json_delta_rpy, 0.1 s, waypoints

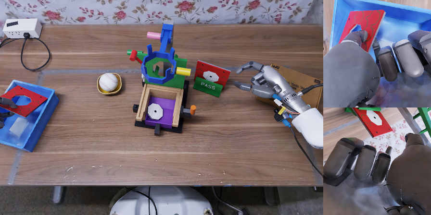R 596 -263 182, 29 85 -44, -93 36 6, 34, tips -49 -138 235, -46 -183 235, -19 -143 134, -1 -140 129, 18 -149 122. L 557 490 102, 39 -70 -59, -51 37 -78, 6, tips -53 157 221, -52 170 221, -29 149 127, -8 150 123, 8 157 114. Camera 149 -4 863, 46 -1 -89, -4 -100 -1

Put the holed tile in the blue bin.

{"right": {"position": {"x": 0.5, "y": -0.2, "z": 0.2}, "rotation": {"roll": 0.2, "pitch": -0.2, "yaw": 0.0}, "grip": 0.38, "thumb": {"thumb_x": 0.3, "thumb_y": -0.7, "thumb_z": -0.2}, "index": {"index_x": 0.4, "index_y": 1.1, "index_z": -0.3}, "middle": {"middle_x": 0.0, "middle_y": 0.1, "middle_z": 0.1}}, "left": {"position": {"x": 0.8, "y": 0.1, "z": -23.3}, "rotation": {"roll": 0.2, "pitch": -0.2, "yaw": 0.0}, "grip": 0.00, "thumb": {"thumb_x": 0.0, "thumb_y": -0.1, "thumb_z": 0.1}}}
